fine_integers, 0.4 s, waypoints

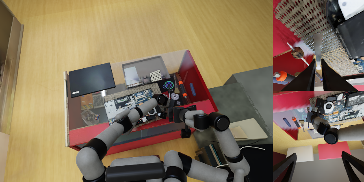R 282 -229 361, 58 8 -81, -6 100 5, 89. L 464 -235 27, 34 -12 -93, 33 94 0, 11. Camera -15 -18 1162, 47 -1 -88, -5 -100 -2
28219,-22922,36068,-609,25227,868,8888,46442,-23487,2688,4604,27388,-921,1129

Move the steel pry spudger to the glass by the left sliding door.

28219,-22922,36068,-609,25227,868,8888,47257,-23291,6833,4685,27089,-730,516
